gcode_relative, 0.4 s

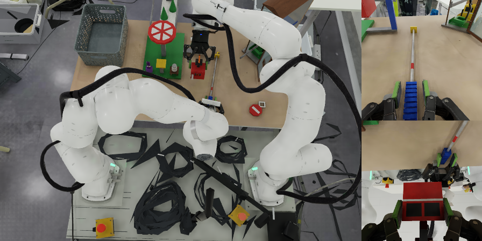R 419 -47 162, -74 3 -67, -4 -100 0, 63. L 332 -120 23, 94 -12 -33, -13 -99 -1, 37. Camera -239 24 1178, 37 0 -93, 3 -100 1

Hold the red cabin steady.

T1 G91 G1 X0.0 Y0.0 Z0.0 A0.0 B0.0 C0.0 S22.4
T2 G91 G1 X-0.5 Y0.2 Z0.6 A0.0 B0.0 C0.0 S36.9
